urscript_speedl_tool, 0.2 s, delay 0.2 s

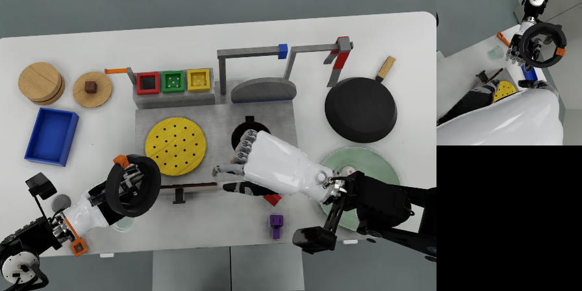R -17 643 143, -83 55 -7, -52 -73 45, 26, tips -1 124 193, 0 171 211, -15 120 159, -37 126 154, -58 132 150. L -146 661 163, 76 -59 29, 30 70 64, 8, tips 6 113 199, 7 157 212, 18 115 159, 40 119 155, 62 123 151. Camera 866, -3 95 30, 100 3 0

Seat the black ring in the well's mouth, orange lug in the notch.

speedl(in_tool([0.029, 0.031, 0.077, -0.10, 0.18, -0.23]), a=5) # right
rq_move(195) # right
set_thumb([0.000, 0.000, 0.000]) # right
set_index([0.000, 0.000, 0.000]) # right
set_middle([0.000, 0.000, 0.000]) # right
set_ring([0.000, 0.000, 0.000]) # right
set_little([0.000, 0.000, 0.000]) # right
speedl(in_tool([0.005, -0.002, 0.002, 0.04, -0.05, 0.02]), a=5) # left
rq_move(255) # left
set_thumb([0.000, 0.000, 0.000]) # left
set_index([0.000, 0.000, 0.000]) # left
set_middle([0.000, 0.000, 0.000]) # left
set_ring([0.000, 0.000, 0.000]) # left
set_little([0.000, 0.000, 0.000]) # left
